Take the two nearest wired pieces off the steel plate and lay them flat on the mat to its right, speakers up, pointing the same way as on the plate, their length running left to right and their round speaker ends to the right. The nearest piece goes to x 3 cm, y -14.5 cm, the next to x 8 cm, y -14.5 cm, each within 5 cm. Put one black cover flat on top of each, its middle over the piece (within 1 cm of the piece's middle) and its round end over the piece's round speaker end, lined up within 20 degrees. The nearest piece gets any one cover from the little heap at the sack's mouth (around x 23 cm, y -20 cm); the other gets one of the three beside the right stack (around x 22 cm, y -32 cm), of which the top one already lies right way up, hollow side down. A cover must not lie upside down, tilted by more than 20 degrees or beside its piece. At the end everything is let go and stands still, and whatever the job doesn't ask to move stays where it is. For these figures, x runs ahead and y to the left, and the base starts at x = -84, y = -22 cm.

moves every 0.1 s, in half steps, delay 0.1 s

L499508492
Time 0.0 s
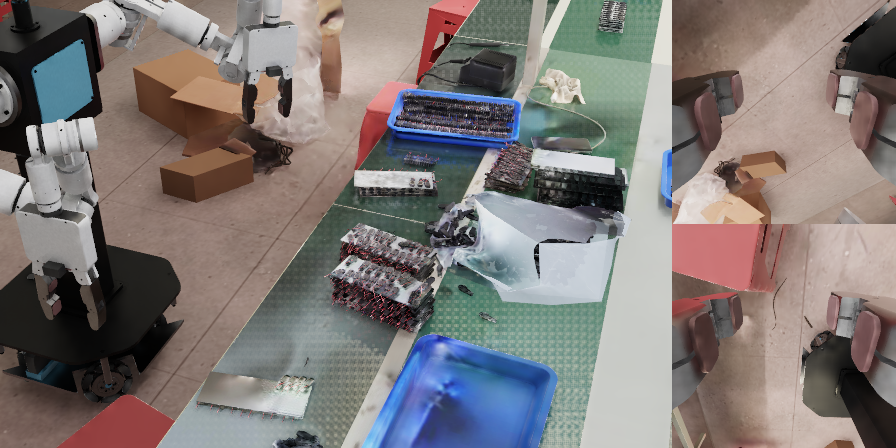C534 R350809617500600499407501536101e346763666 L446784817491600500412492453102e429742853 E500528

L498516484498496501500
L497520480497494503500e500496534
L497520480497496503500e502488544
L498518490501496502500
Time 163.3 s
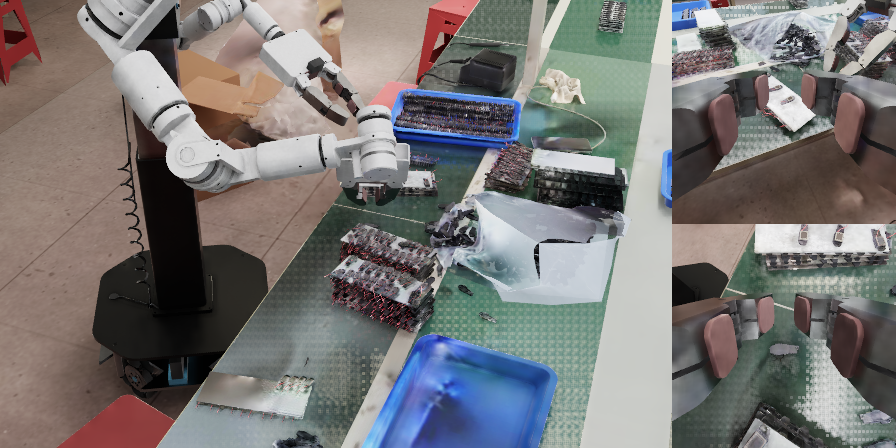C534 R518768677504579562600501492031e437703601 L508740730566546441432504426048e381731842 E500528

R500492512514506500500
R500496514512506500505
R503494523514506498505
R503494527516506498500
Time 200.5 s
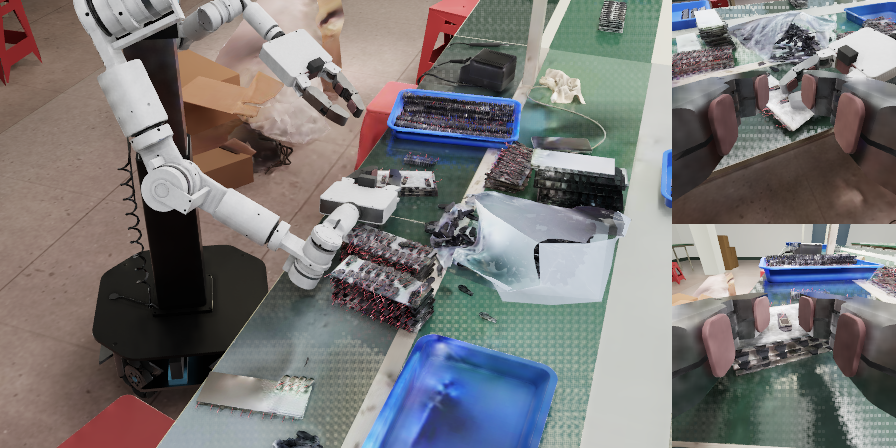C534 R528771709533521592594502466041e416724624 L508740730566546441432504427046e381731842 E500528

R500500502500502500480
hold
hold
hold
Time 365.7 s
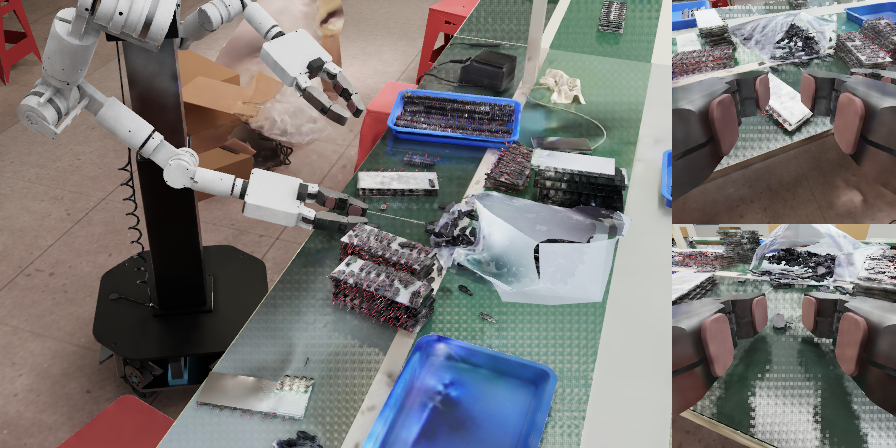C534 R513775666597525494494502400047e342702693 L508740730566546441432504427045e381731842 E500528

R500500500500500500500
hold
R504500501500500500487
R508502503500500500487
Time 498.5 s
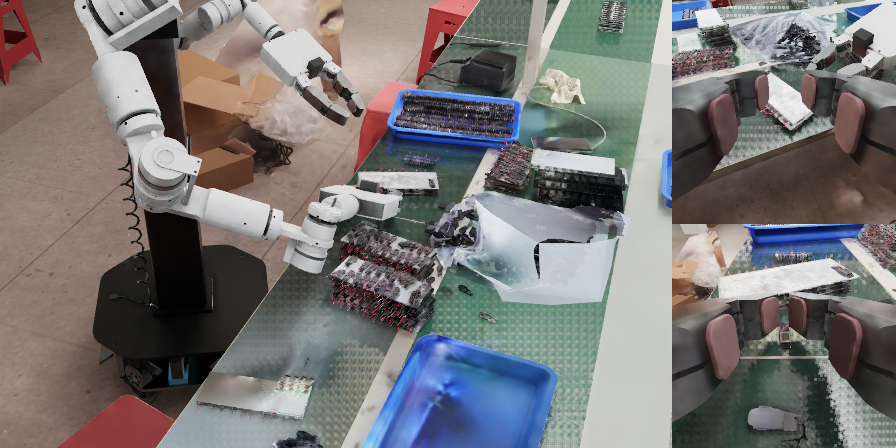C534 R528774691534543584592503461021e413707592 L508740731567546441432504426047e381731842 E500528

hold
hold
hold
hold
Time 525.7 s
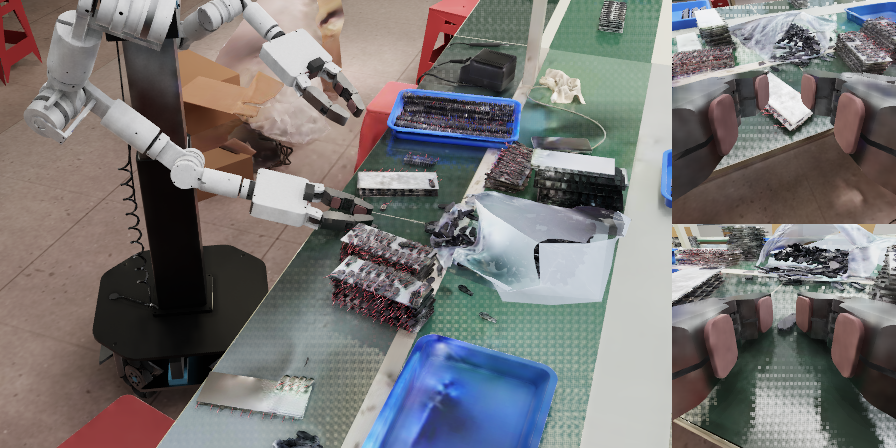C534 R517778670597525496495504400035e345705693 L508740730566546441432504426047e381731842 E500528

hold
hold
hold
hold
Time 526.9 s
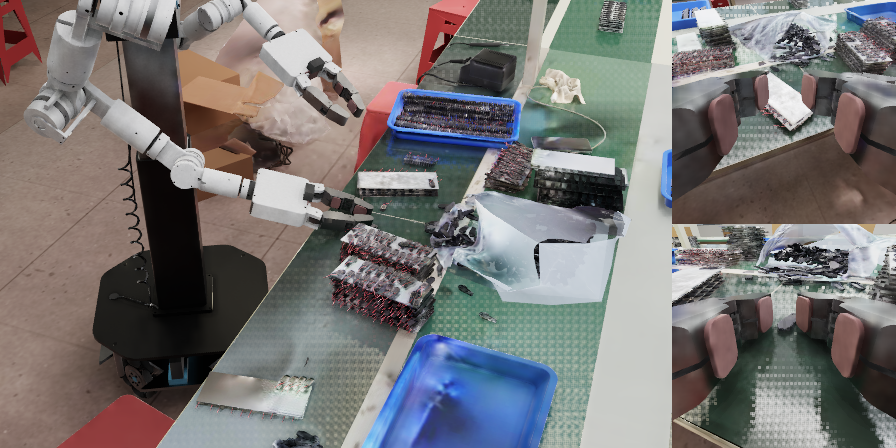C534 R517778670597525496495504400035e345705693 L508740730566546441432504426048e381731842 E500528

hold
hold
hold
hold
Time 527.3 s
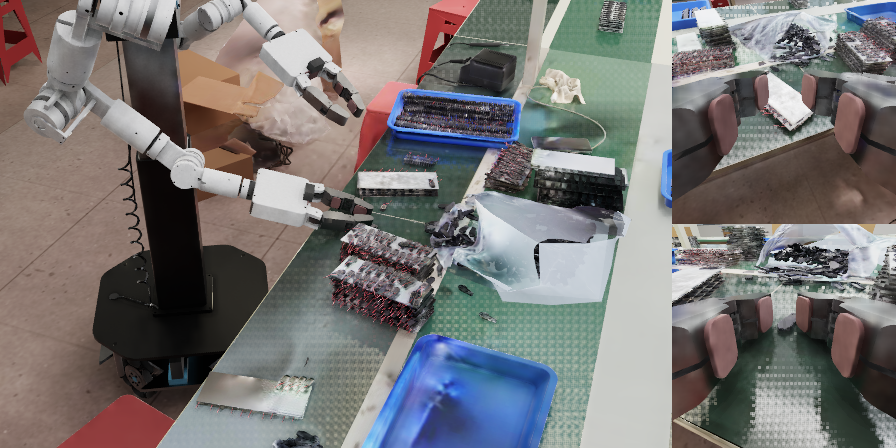C534 R517778670597525496495504400035e345705693 L508740730566546441432504426048e381731842 E500528

hold
hold
hold
hold
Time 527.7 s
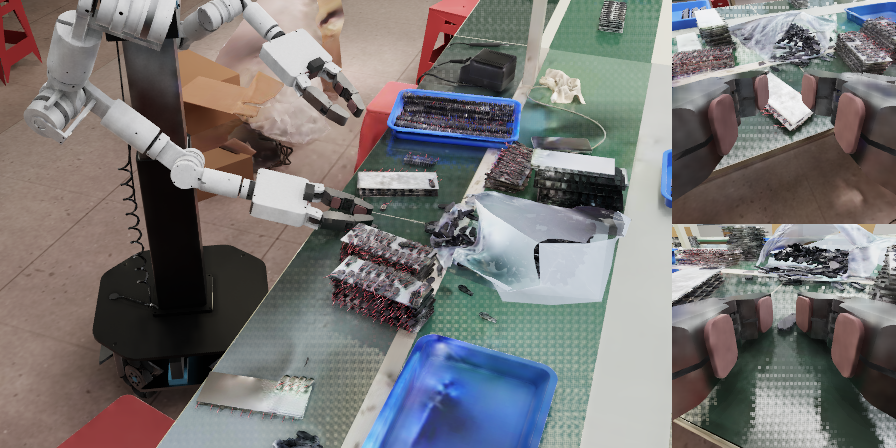C534 R517778670597525496495504400035e345705693 L508740730566546441432504426048e381731842 E500528

hold
hold
hold
hold
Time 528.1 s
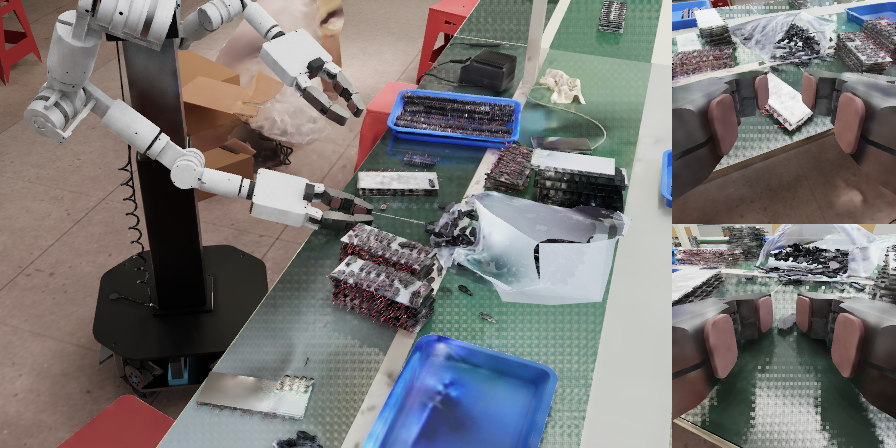C534 R517778670597525496495504400035e345705693 L508740730566546441432504426047e381731842 E500528

hold
hold
hold
hold
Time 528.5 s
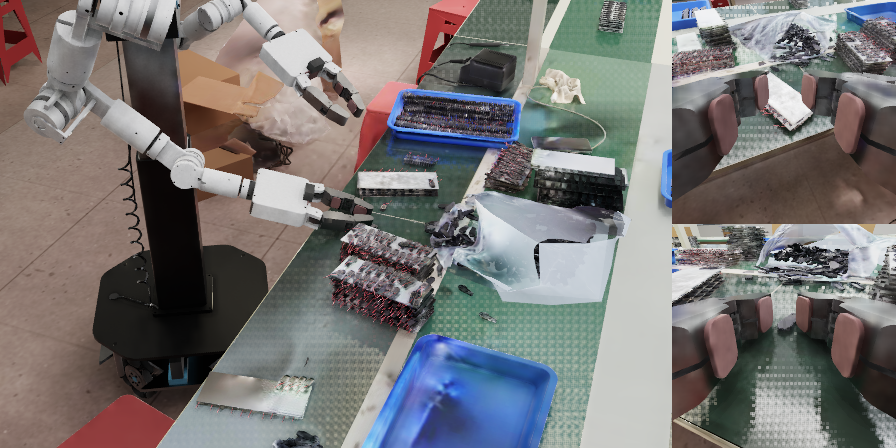C534 R517778670597525496495504400035e345705693 L508740730566546441432504426047e381731842 E500528

hold
hold
hold
hold
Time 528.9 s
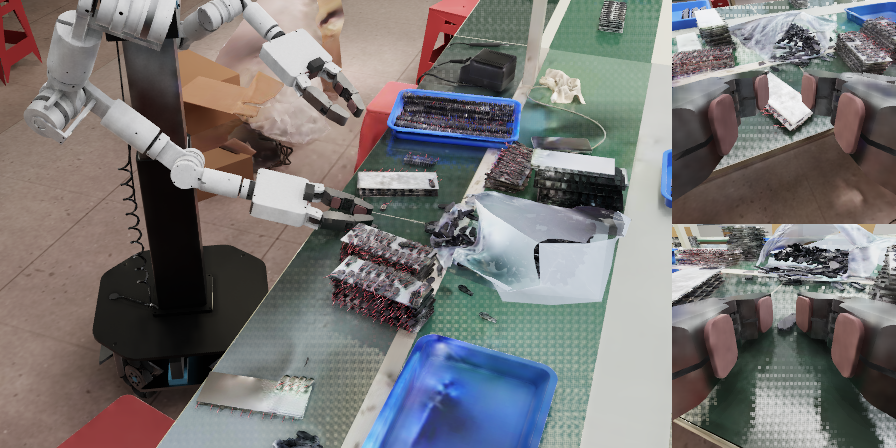C534 R517778670597525496495504400035e345705693 L508740730566546441432504426046e381731842 E500528

hold
hold
hold
hold
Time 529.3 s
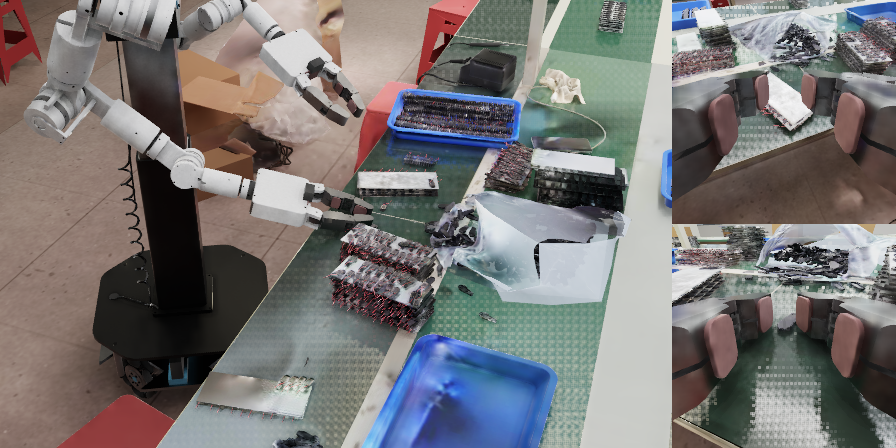C534 R517778670597525496495504400035e345705693 L508740730566546441432504426046e381731842 E500528

hold
hold
hold
hold
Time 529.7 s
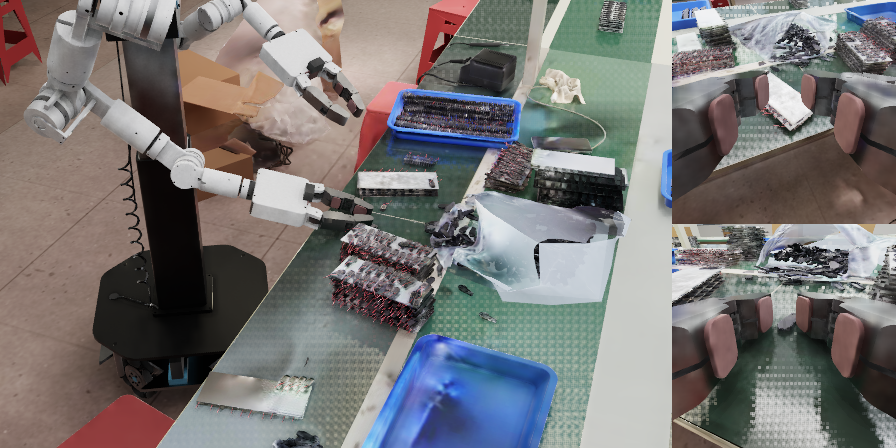C534 R517778670597525496495504400035e345705693 L508740730566546441432504426046e381731842 E500528

hold
hold
hold
hold
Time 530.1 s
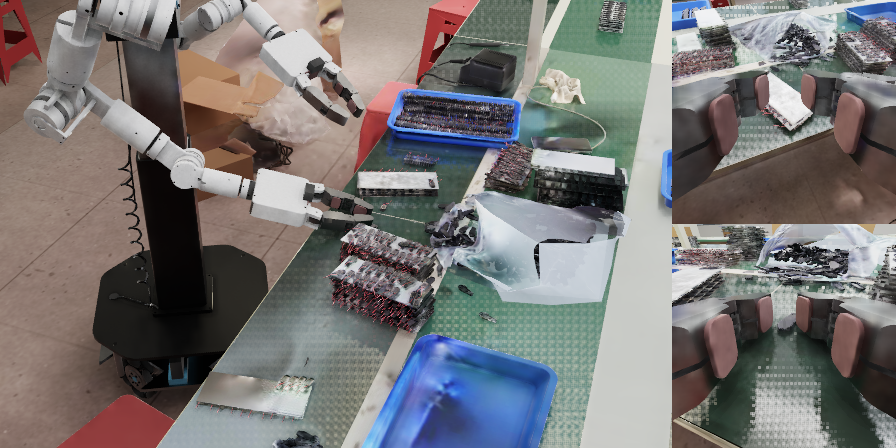C534 R517778670597525496495504400035e345705693 L508740730566546441432504426046e381731842 E500528

hold
hold
R502502498
R502502496
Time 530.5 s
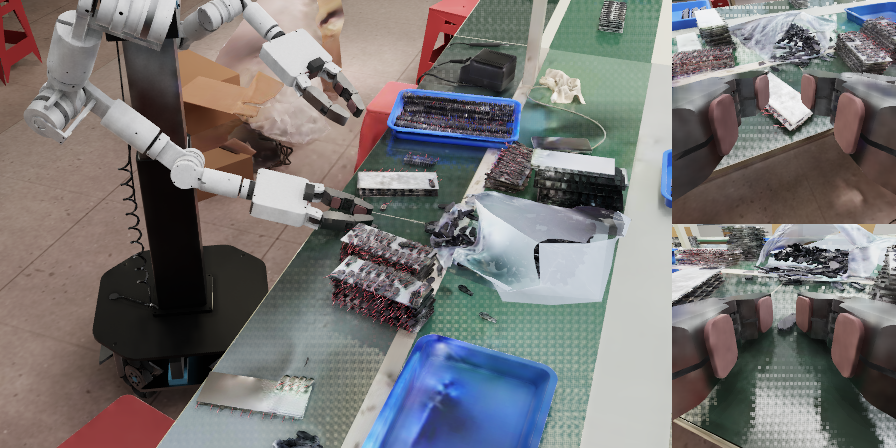C534 R517778670597525496495504400035e345705693 L508740730566546441432504426046e381731842 E500528

R501500496
hold
R500500500500500500488
R500500500500500500488
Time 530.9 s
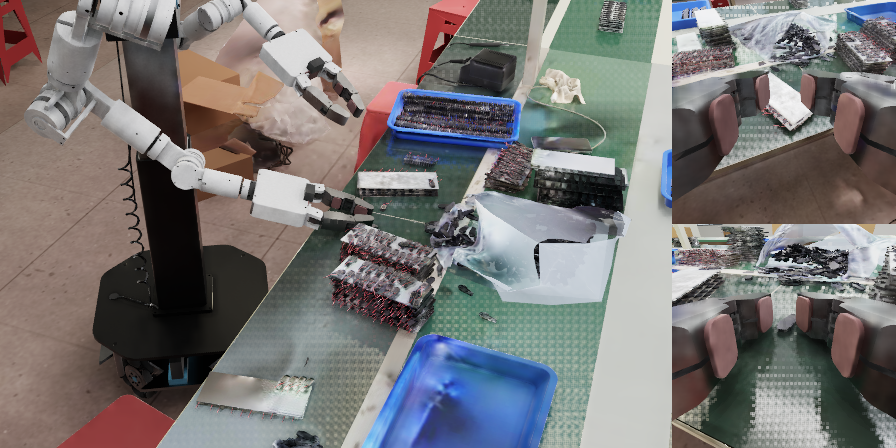C534 R517778670597525496495504400030e346705693 L508740730566546441432504426045e381731842 E500528

hold
hold
hold
hold
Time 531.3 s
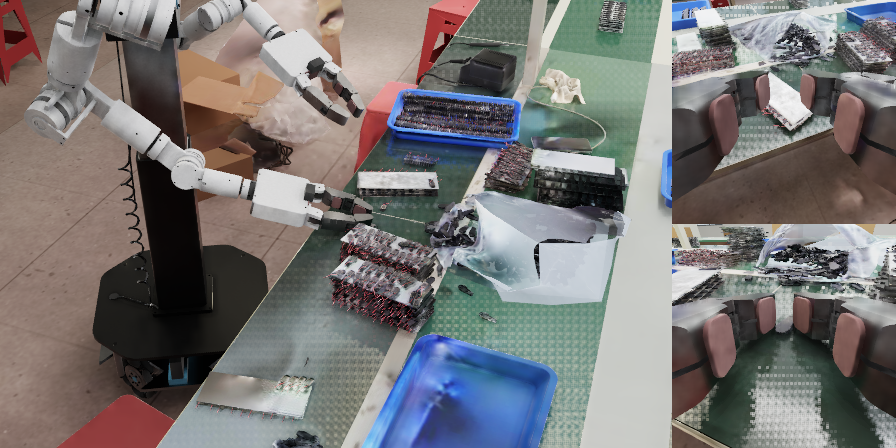C534 R517777670597525496495504400023e346705693 L508740730566546441432504426045e381731842 E500528

hold
hold
hold
hold
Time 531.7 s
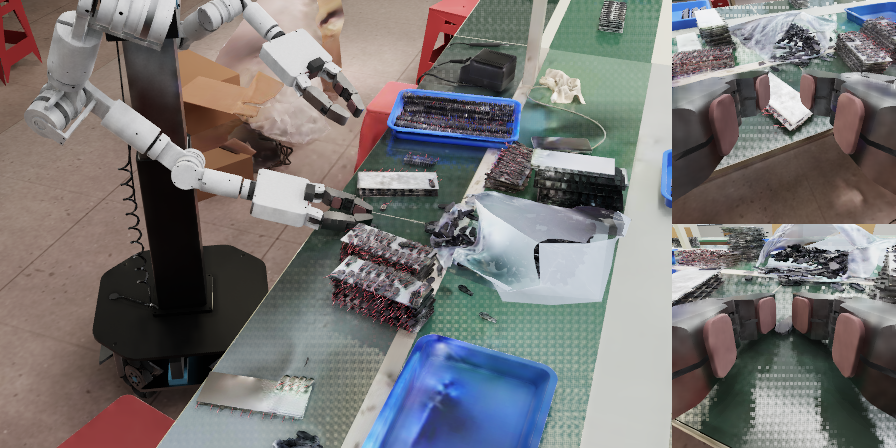C534 R517777670597525496495504400023e346705693 L508740730566546441432504426045e381731842 E500528

hold
hold
hold
hold
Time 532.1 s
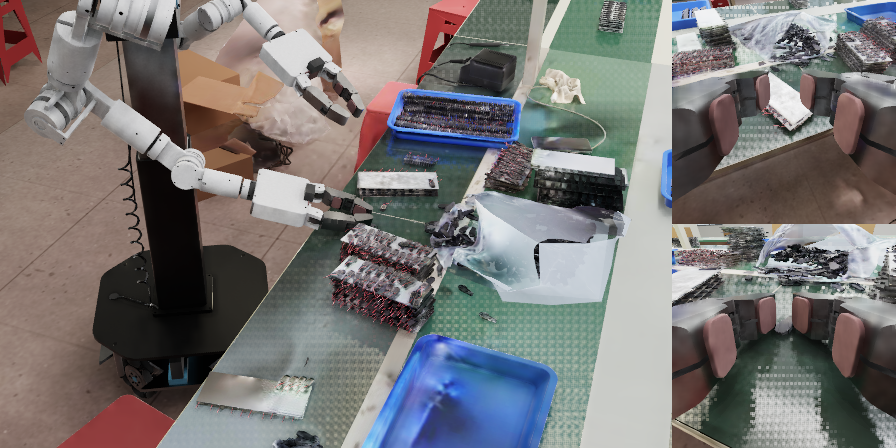C534 R517777670597525496495504400023e346705693 L508740730566546441432504426045e381731842 E500528

hold
hold
hold
hold
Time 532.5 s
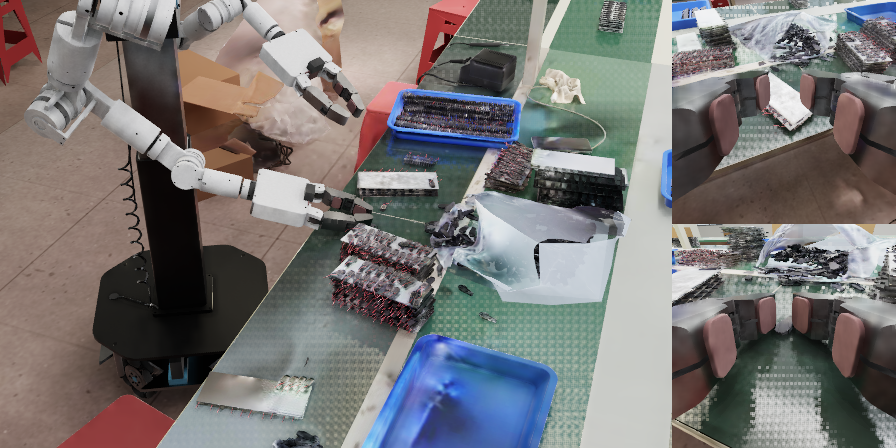C534 R517777670597525496495504400023e346705693 L508740730566546441432504426046e381731842 E500528

hold
hold
hold
hold
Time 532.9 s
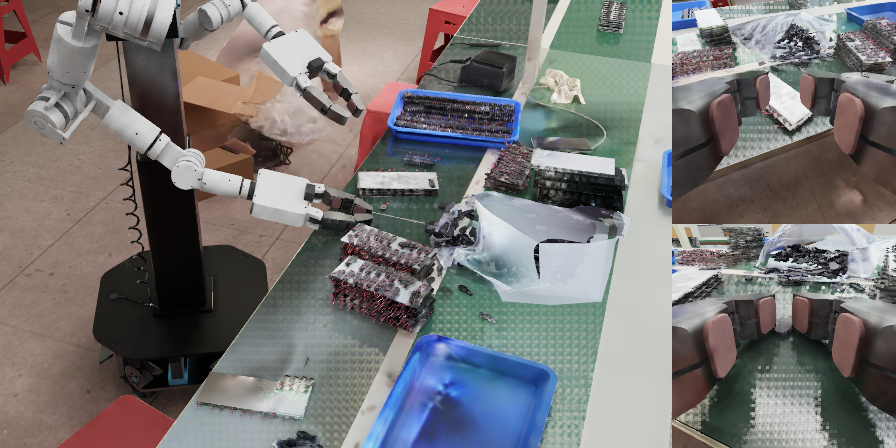C534 R517777670597525496495504400023e346705693 L508740730566546441432504426046e381731842 E500528

hold
hold
hold
hold
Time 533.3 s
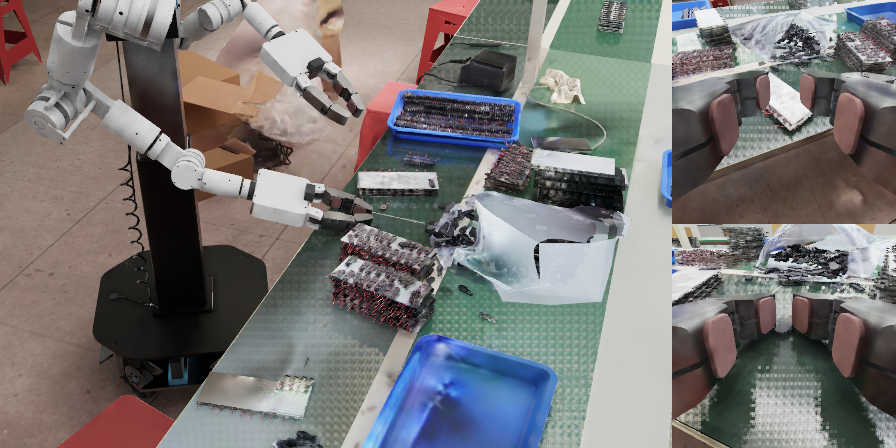C534 R517777670597525496495504400023e346705693 L508740730566546441432504426046e381731842 E500528

hold
hold
hold
hold
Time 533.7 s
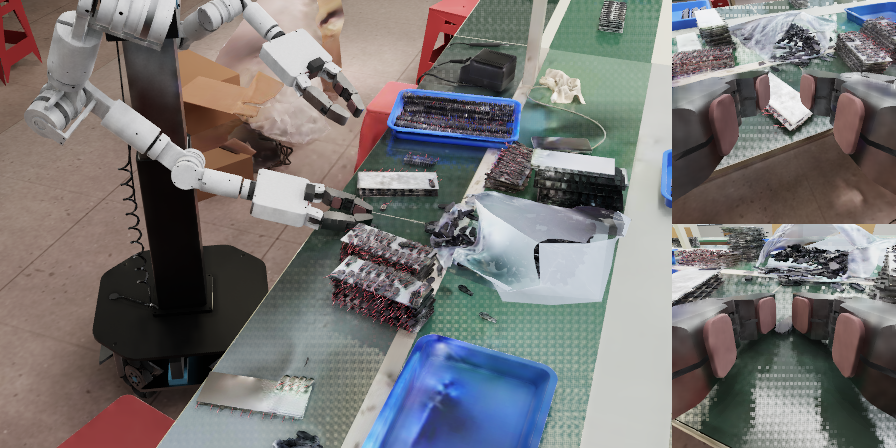C534 R517777670597525496495504400023e346705693 L508740730566546441432504426046e381731842 E500528

hold
hold
hold
hold
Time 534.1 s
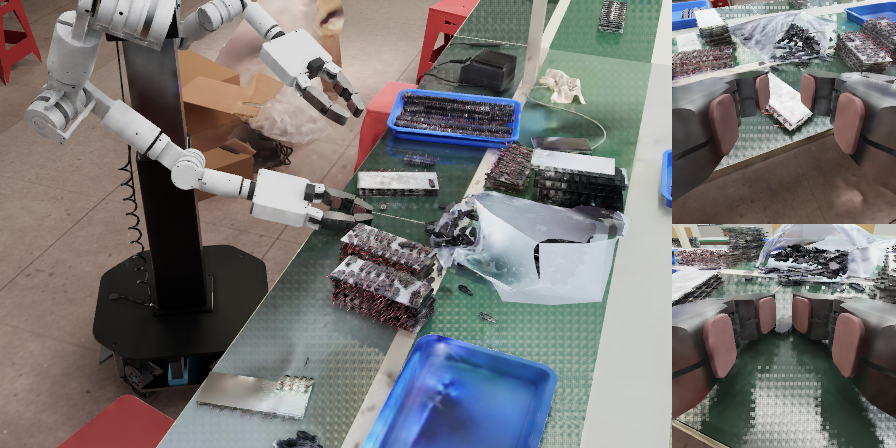C534 R517777670597525496495504400023e346705693 L508740730566546441432504426047e381731842 E500528

hold
hold
hold
hold
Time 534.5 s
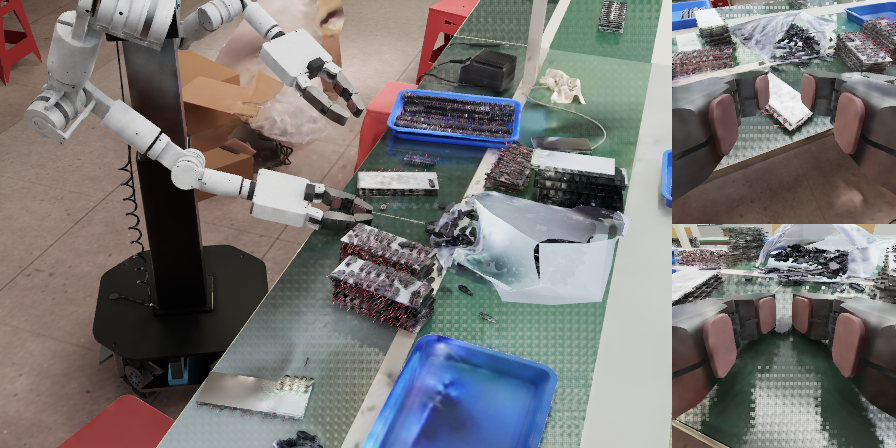C534 R517777670597525496495504400023e346705693 L508740730566546441432504426047e381731842 E500528

hold
hold
hold
hold
